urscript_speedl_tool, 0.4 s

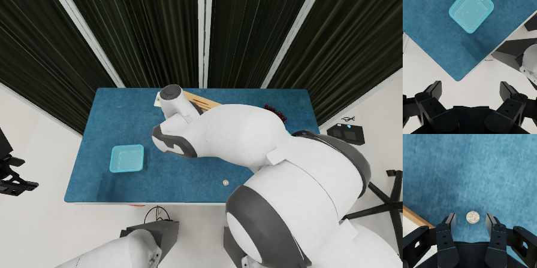R -89 771 339, 1 100 0, -96 1 -27, 46. L -475 485 93, 3 100 -1, 71 -3 -70, 85. Camera 826, 1 91 41, 100 -1 0

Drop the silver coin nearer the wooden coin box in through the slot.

speedl(in_tool([-0.001, -0.001, -0.001, 0.00, 0.00, 0.00]), a=5) # right
rq_move(117) # right
speedl(in_tool([0.000, 0.000, 0.000, 0.00, 0.00, 0.00]), a=5) # left
rq_move(0) # left
